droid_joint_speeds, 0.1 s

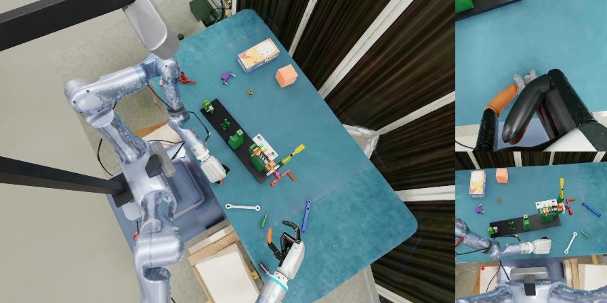R joints -28 -78 102 -91 146 50 -201, 302 -358 301, 10 100 0, 100 -10 0, 40, tips -39 90 119, -59 124 141, -43 77 79, -57 76 66, -73 78 56. L joints -77 -100 4 -93 73 40 67, 239 -73 24, 6 0 -100, -12 -99 -1, 38, tips 15 91 123, 35 129 142, 30 83 80, 44 81 69, 59 84 56. Camera 197 -224 1051, 12 20 -97, 87 -50 0

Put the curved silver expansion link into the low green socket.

[0.00, 0.00, 0.00, 0.00, 0.00, 0.00, 0.00, 0.58, 0.000, 0.000, 0.000, 0.000, 0.000, 0.000, 0.000, 0.000, 0.000, 0.000, 0.000, 0.000, 0.000, 0.000, 0.000, 0.00, -0.01, 0.01, 0.02, 0.02, 0.00, -0.02, 0.65, 0.000, 0.000, 0.000, 0.000, 0.000, 0.000, 0.000, 0.000, 0.000, 0.000, 0.000, 0.000, 0.000, 0.000, 0.000]
